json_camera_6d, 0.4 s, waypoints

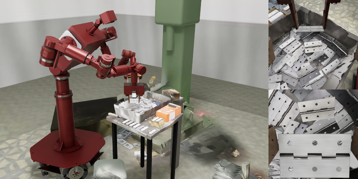R -1 83 1926, -1 85 52, -100 -1 0, 63. L -9 -47 2017, 0 82 -58, -100 1 1, 74. Camera 858, 0 -94 -34
{"right": {"position": [-0.001, 0.083, 1.926], "rotation": [-0.007, 0.521, -0.853, -1.000, -0.008, 0.003], "gripper": 0.063}, "left": {"position": [-0.009, -0.047, 2.017], "rotation": [-0.012, -0.578, -0.816, -1.000, 0.006, 0.011], "gripper": 0.074}}

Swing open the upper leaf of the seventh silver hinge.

{"right": {"position": [0.007, 0.146, 1.938], "rotation": [-0.007, 0.310, -0.951, -1.000, -0.005, 0.006], "gripper": 0.050}, "left": {"position": [-0.007, -0.053, 2.036], "rotation": [-0.011, -0.575, -0.818, -1.000, 0.007, 0.009], "gripper": 0.074}}
